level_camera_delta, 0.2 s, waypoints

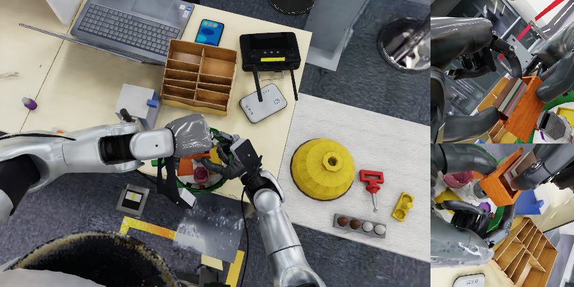R -25 826 229, -99 10 -1, -1 0 100, 39, tips 68 125 83, 20 164 114, 8 114 53, -11 115 52, -33 111 53. L -53 795 231, 0 95 32, -100 0 -3, 45, tips 50 -105 101, 14 -153 118, -6 -101 57, -21 -103 55, -45 -99 55. Camera 1002, 0 96 29, 100 0 0

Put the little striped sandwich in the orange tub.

R500500500500500500461t500500500i500500500 L500500500500500500512t501501501i500499500
